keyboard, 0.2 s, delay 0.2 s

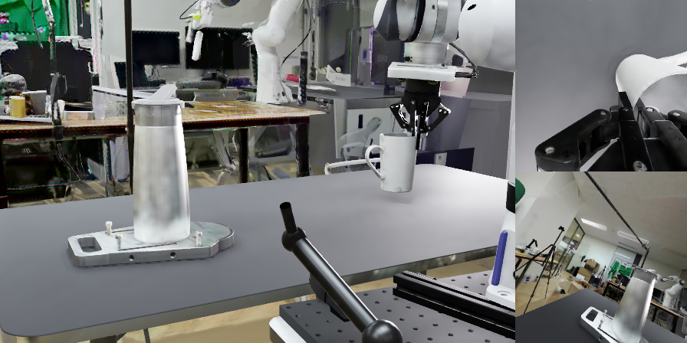R 350 203 1385, -6 100 2, -91 -6 41, 8. Camera 338, 0 19 98, 100 0 0

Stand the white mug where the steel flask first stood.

> x8
